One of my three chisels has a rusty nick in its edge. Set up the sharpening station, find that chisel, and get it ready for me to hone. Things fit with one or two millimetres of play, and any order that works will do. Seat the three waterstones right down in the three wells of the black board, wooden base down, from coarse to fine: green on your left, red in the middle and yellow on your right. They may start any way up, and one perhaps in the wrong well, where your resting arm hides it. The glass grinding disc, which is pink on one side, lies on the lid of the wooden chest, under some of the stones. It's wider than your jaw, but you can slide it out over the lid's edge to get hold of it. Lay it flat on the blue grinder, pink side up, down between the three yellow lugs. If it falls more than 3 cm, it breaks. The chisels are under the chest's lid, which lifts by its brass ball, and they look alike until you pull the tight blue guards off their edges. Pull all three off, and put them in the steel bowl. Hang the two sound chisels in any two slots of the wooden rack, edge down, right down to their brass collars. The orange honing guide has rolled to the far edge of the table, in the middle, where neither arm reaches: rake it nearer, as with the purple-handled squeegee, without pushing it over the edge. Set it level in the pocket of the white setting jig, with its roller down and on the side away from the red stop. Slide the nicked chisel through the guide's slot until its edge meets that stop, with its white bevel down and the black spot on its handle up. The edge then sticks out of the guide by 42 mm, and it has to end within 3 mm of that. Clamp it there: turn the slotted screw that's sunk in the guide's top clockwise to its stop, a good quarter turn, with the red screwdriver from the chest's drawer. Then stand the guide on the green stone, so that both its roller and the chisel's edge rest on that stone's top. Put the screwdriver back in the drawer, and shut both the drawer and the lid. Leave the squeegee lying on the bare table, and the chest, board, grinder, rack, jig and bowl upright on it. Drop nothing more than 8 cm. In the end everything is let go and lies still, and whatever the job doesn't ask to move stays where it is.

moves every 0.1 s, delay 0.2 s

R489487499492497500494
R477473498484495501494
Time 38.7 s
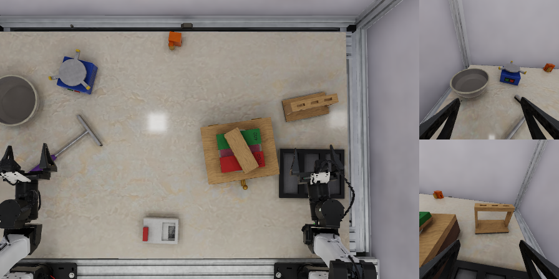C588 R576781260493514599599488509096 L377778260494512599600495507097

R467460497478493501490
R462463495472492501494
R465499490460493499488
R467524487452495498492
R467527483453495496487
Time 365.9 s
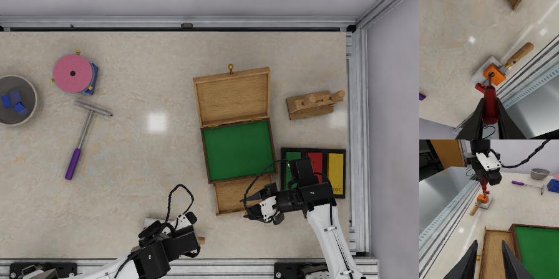C588 R526773216412542478476499597039 L471779198497600499561501421019

L499516490494503505490
L498516487492503505490
L497516484491503505490
L497516484491503506490
L497516483491502506490
L497516482490502506490
L497516482490502506490
L497516482490502506490
L497516482490502506490
L497516482491502506490
L497515483491502506490
L497515483491502506490
L497516484491502505490
L497516486492502505490
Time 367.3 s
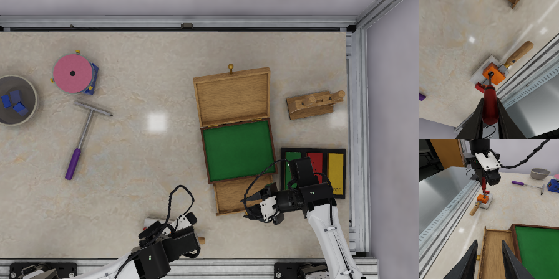C588 R526773216412542478476499597039 L470779197497600498561500420019

L498515487492502505490
L498515487492502505490
L499506494496501503490
L500497500500500500490
L500495500
L500494500
L504495502502500499490
L510496507504499496490
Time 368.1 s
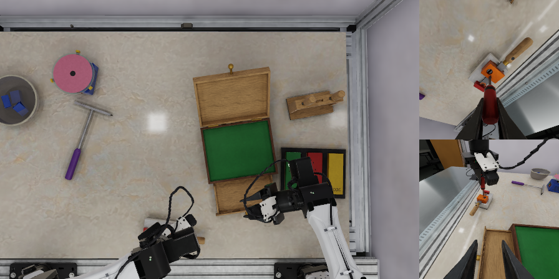C588 R526773216412542478476499597039 L469778195494600496560500420019

L514496510505499495490
L514496511505499494490
L514496512505499494490
L513496511505499495490
L512496511505499495490
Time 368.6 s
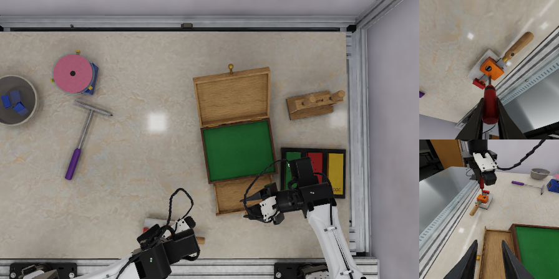C588 R526773216412542478476499597039 L469778194494600495560500420019

L512496511505499495490
L512496511505499495490
L510497510505499496490
L508498508504499497490
L505500507503499498490
L502500505
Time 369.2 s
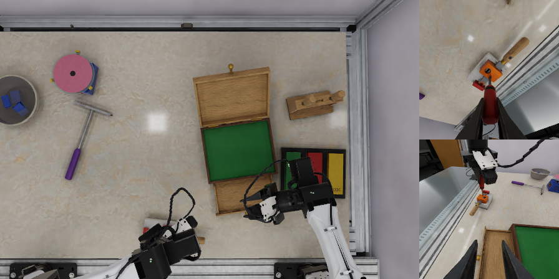C588 R526773216412542478476499597039 L471777196497600497560500420019

L501500503
hold
hold
hold
hold
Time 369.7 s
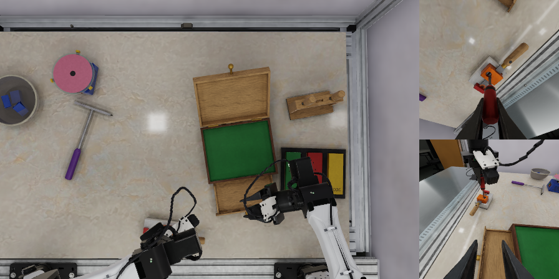C588 R526773216412542478476499597039 L472778197498600499560501420019

L500501501500499500490
L501503503500498500490
L501505503
L501507502
L500508502
L499509501
L496515500499499504490
L493518499499499506490
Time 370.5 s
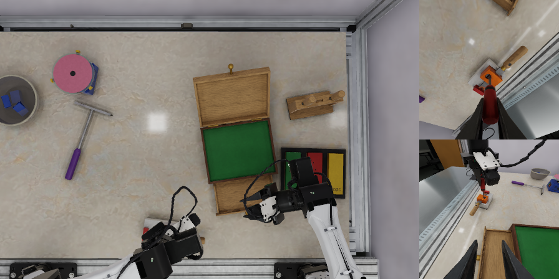C588 R526773216412542478476499597039 L474778197500600500561500421019

L492518499499499506490
L493517502500499506490
L494517505502499505490
L494517507502499505490
L495517510504499505490
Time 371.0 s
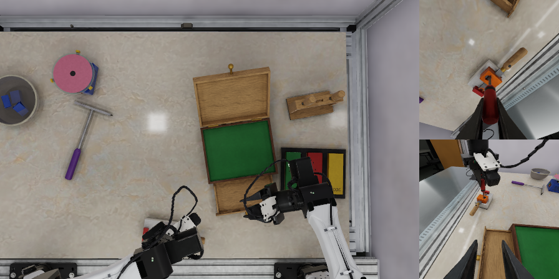C588 R526773216412542478476499597039 L474779197500600500562500421019

L496517512505499504490
L496516513505499504490
L496516514505499504490
L496516515506499504490
L496516514506499504490
L496516514506499504490
L496516514506499504490
L496516514505499504490
L496516514505499504490
L496516514505499504490
L496516514505499504490
L496516513505499504490
L496516513505499504490
L495516511504499504490
L495516511503499504490
L495516510503499504490
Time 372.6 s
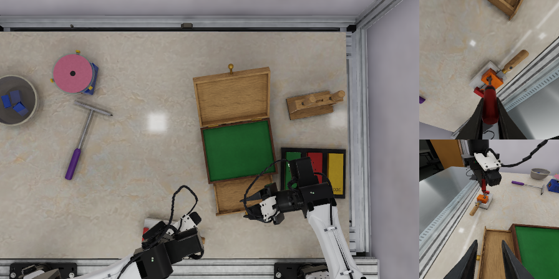C588 R526773216412542478476499597039 L474779198500600502562502421019

L497507504501500502490
L499498497499500500490
L499496498
L499494498
L496492497498500501490
L494491495497499502490
L491490493495499503490
L491493493496499502490
L491496493496499502490
L492500494496499502490
L492502493496499502490
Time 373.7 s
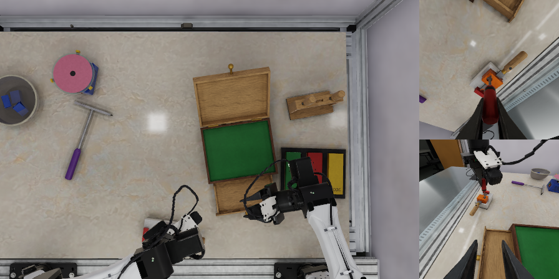C588 R526773216412542478476499597039 L475778199500600502562502422019

L491502493496500502490
L491501493496500502490
L493499494496500501490
L493498494496500501490
L493498494496500501490
L493498494496500501490
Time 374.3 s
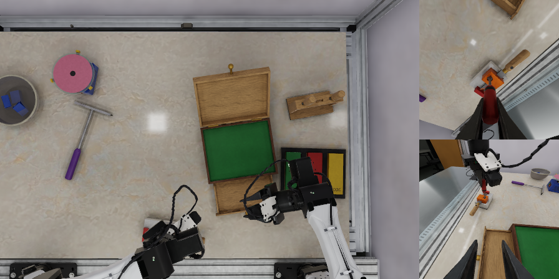C588 R526773216412542478476499597039 L474779198499600502562502422019

L493498495497500501490
L493498495497500501490
L495498495
L496498495
L497498496
L497498496
L497498496
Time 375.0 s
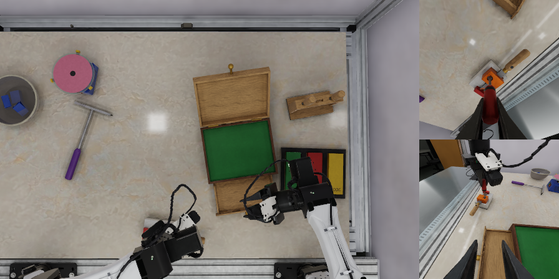C588 R526773216412542478476499597039 L473779198499600501563501422019

L497498496
L500498499
L503496501
L503497501
L503496501
L503497501
L503497501
L503497502
L503497502
L502497502
L503497502
L503497502
L502498502
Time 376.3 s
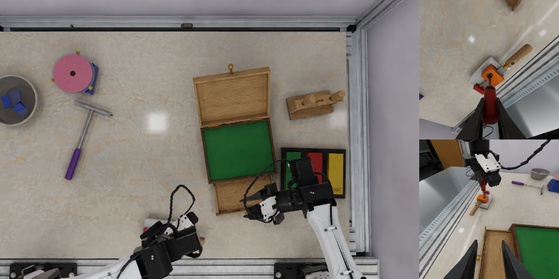C588 R526773216412542478476499597039 L472779197497600498563501422019

L502499502
L502498501
L502499502
L503499502
L502501502
L501503501
L499507500
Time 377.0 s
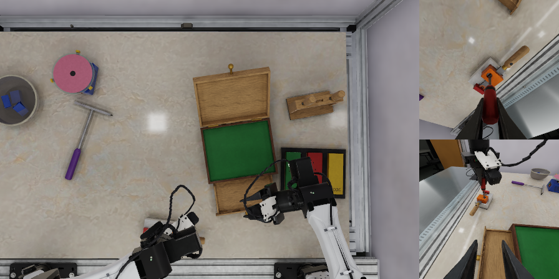C588 R526773216412542478476499597039 L473777197499600499563500422019

L499509500
L499511500
L499513500
L499515500
L498516499
L498514499
L499512500
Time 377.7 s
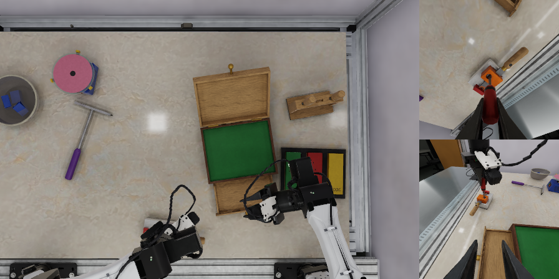C588 R526773216412542478476499597039 L473779197499600499563500422019

L499509500
L499509500
L499509500
L499508500
L499507500
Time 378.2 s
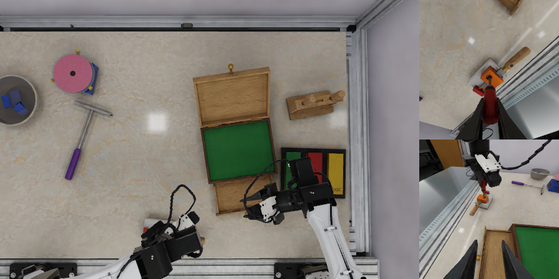C588 R526773216412542478476499597039 L473780197499600499563500422019

L499505500
L499503500
L499502500
L499502500
L499502500
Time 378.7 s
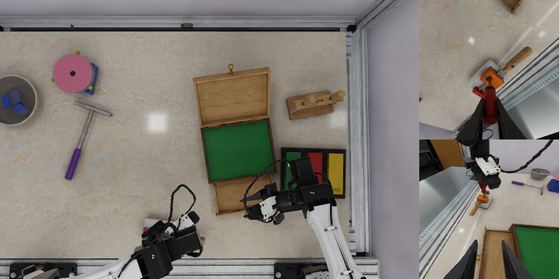C588 R526773216412542478476499597039 L473781197499600499563500422019

L499502500
L499502500
L499502500
L499502500
L499502500
L499502500
L499502500
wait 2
L500502500
L499505499499501502490
L498508499499503503490
L497510499499504504490
L496513499498505504490
L495515498498505505490
L495518498498505506490
L495518498497524506490
L495518498497544506490
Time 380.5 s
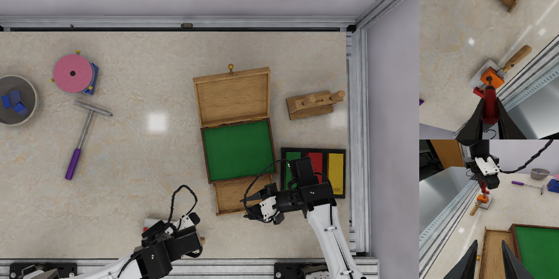C588 R526773216412542478476499597039 L473781197499600499559500419019

L495518498496561506490
L495517498496570506490
L495518498496575506490
L495518499496577505490
L496518499496578505490
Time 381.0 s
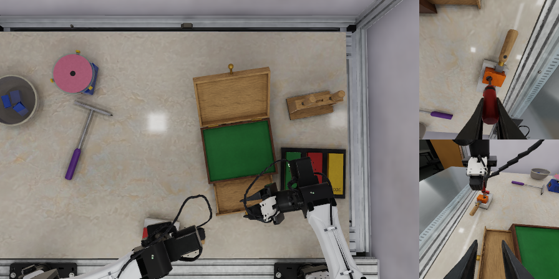C588 R526773216412542478476499597039 L473781198498600499502499400019

L496518498496579505490
L496517499496579505490
L496518498496579506490
L495518498496566506490
L496517498496552506490
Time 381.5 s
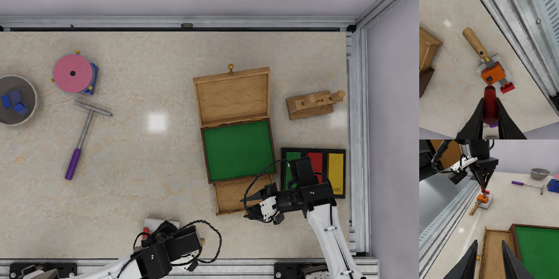C588 R526773216412542478476499597039 L474781199499600500423499436019

L496517498497533506490
L496517498497520506490
L496517498497510506490
L496517498497507506490
L496518498497505506490
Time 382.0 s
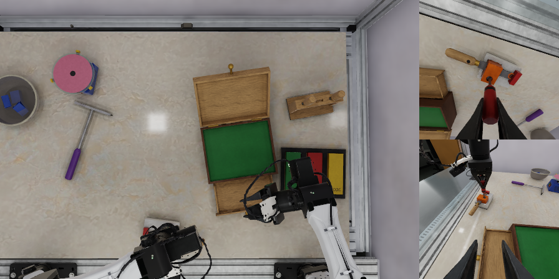C588 R526773216412542478476499597039 L474781199499600500404499472019

L495517498497504506490
L495518498497503507490
L495518498497502507490
R492505492500503499500 L498510499499495503490
R483511484500507497500 L501503500500488500490
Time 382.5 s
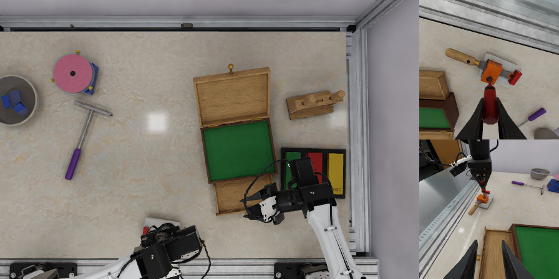C588 R526773216412542478476499597039 L474781199499600500403499474019

R476515477501510496500 L500498500500487500490
R471514479503511495500 L500493500500489500490
R471513490504513495500 L499478501499487499490
R473515498504515495500 L499463502499484498490
R477512503503514495500 L500458503499484498490
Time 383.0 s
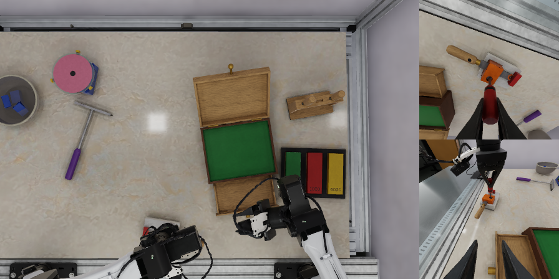C588 R519778204413545482481503598039 L474781199499600500406499466019

R476511502504515496500 L495469507496480495490
R474511500505516496500 L488488509492478494490
R471514493505517495500 L484499512489475491490
R470513493506518496500 L488492514490474485490
R469510497506520497500 L498481515493475477490
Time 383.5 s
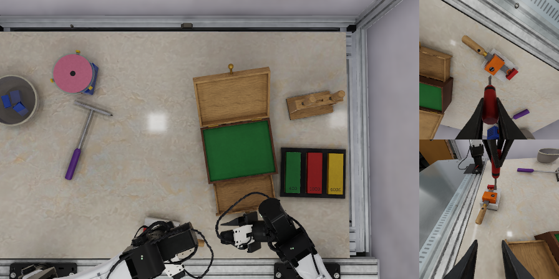C588 R510785196416553489491506599039 L470774203501600497416499446019

R469509499507521498500 L504479515493476475490
R469508500507522498500 L506482516493476474490
R468509499507522499500 L507485518492476475490
R477504507506519501500 L507486518492477474490
R486498514505516503500 L508483519492477473490
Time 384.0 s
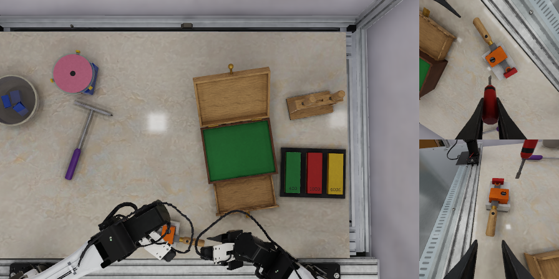C588 R500793186421562499502504600039 L463773210521598493436509423019

R492491520505513505500 L508481520492478472490
R493489517505510506500 L508479522492478472490
R494490514505507506500 L509479523492479471490
R494490512505506506500 L508478524492480471490
R495491510505504505500 L508478524493481470490
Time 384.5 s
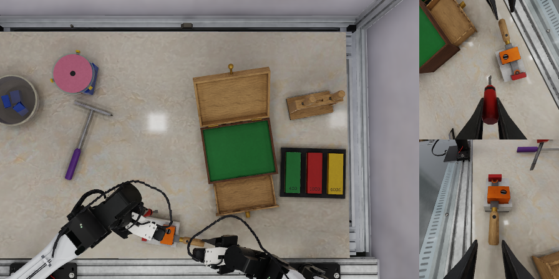C588 R498794186423563508512503599039 L459774217543590495463512408019

R495493506503503504500 L507476525493481470490
R497495504502501503500 L507474527494482469490
R498497501 L506473529494483468490
L506472529495485468490
L506471527496488470490
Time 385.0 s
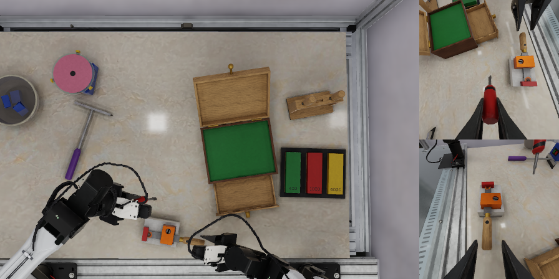C588 R496792189420559514516499599039 L454775226564577501492508401019

L508470523498491473490
L509469520500494475490
L509470516501496478490
L508471514501497481490
L507471513502498483490
